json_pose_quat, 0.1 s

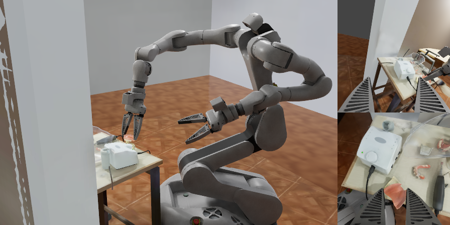R 591 30 70, 21 30 -93, 81 -58 0, 58. L 358 261 179, 93 1 -36, 13 -94 31, 119. Camera 569 1789 829, -9 -93 -34, -100 10 0
{"right": {"position": [0.591, 0.030, 0.070], "rotation": [0.086, -0.874, -0.449, -0.166], "gripper": 0.058}, "left": {"position": [0.358, 0.261, 0.179], "rotation": [0.094, 0.813, 0.144, 0.556], "gripper": 0.119}}

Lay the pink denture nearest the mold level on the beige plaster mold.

{"right": {"position": [0.593, 0.044, 0.069], "rotation": [0.088, -0.867, -0.460, -0.169], "gripper": 0.054}}
